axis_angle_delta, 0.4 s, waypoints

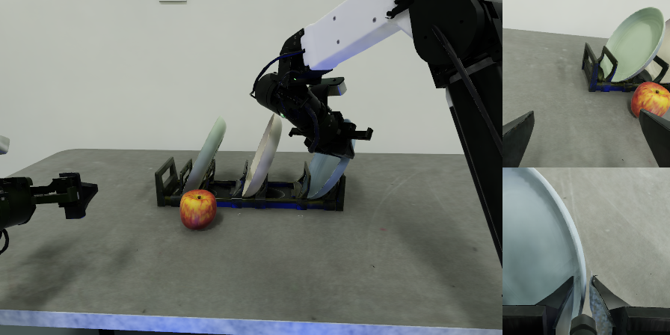R 435 -176 132, 50 -59 -63, -69 -71 13, 11. L 236 270 121, 96 -16 -21, -13 -98 16, 88. Camera -224 -51 326, 94 8 -32, 9 -100 0

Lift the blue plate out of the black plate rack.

right position: 0.2 0.1 0.3; rotation: 0.74 -0.24 0.62 0.4; gripper: 0.0
